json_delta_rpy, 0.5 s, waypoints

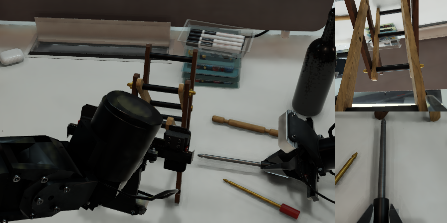R 471 -206 23, 14 82 -56, 99 -10 11, 16. L 376 15 207, 87 -14 -47, 18 98 4, 80. Camera -28 -56 625, 72 7 -69, 10 -100 0

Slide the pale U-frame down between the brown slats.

{"right": {"position": {"x": 1.5, "y": 15.4, "z": 1.1}, "rotation": {"roll": -0.4, "pitch": 1.9, "yaw": 0.1}, "grip": 0.00}, "left": {"position": {"x": 3.3, "y": 2.9, "z": -4.0}, "rotation": {"roll": -0.1, "pitch": -0.1, "yaw": 0.1}, "grip": 0.44}}
